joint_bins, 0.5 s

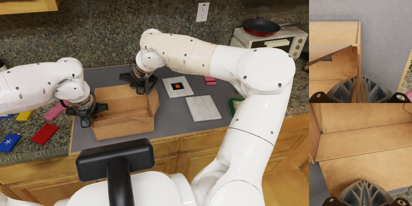R joints 42 -55 -34 -93 -3 -29 47, 555 -72 193, 46 22 -86, 0 97 24, 0. L joints -45 -53 34 -109 -3 -25 -64, 450 109 140, 34 1 -94, -2 100 0, 3. Camera -118 -31 735, 71 -14 -69, -19 -98 0

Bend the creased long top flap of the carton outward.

146 149 130 85 145 143 138 0 128 128 128 128 128 128 128 0
